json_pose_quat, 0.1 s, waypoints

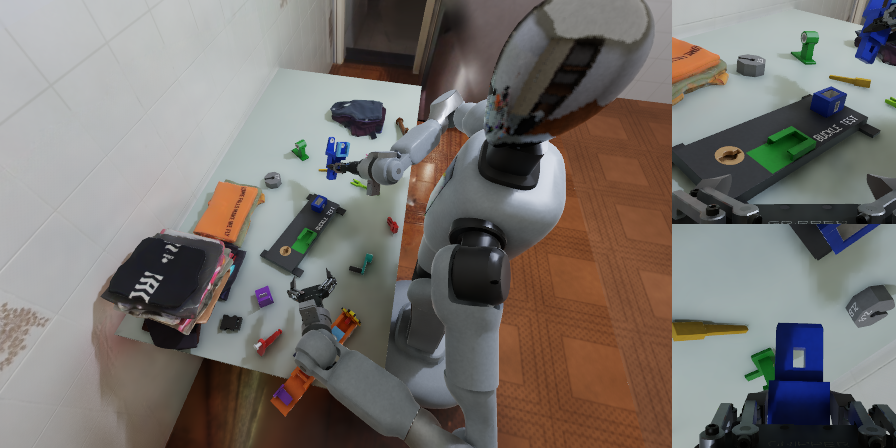R 472 -272 163, 78 -33 -53, 56 74 37, 44. L 372 169 146, 47 -78 -41, -81 -56 16, 102. Camera 134 540 1041, 21 -53 -82, -93 -38 0
{"right": {"position": [0.472, -0.272, 0.163], "rotation": [0.484, 0.362, 0.796, 0.015], "gripper": 0.044}, "left": {"position": [0.372, 0.169, 0.146], "rotation": [0.309, 0.762, -0.350, 0.448], "gripper": 0.102}}

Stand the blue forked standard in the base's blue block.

{"right": {"position": [0.475, -0.223, 0.174], "rotation": [0.521, 0.294, 0.801, 0.000], "gripper": 0.000}, "left": {"position": [0.372, 0.170, 0.146], "rotation": [0.309, 0.762, -0.352, 0.447]}}
